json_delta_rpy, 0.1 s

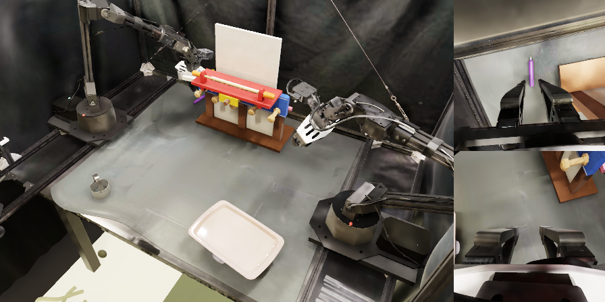R 64 -266 214, 18 55 -82, 96 -28 2, 29. L 335 251 54, 26 -3 -96, -13 -99 0, 24. Camera -682 -461 855, 64 36 -68, 49 -87 0

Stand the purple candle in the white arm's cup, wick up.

{"right": {"grip": 0.49}, "left": {"position": {"x": 0.6, "y": -0.2, "z": -2.3}, "rotation": {"roll": 0.0, "pitch": 0.0, "yaw": -0.5}, "grip": 0.52}}
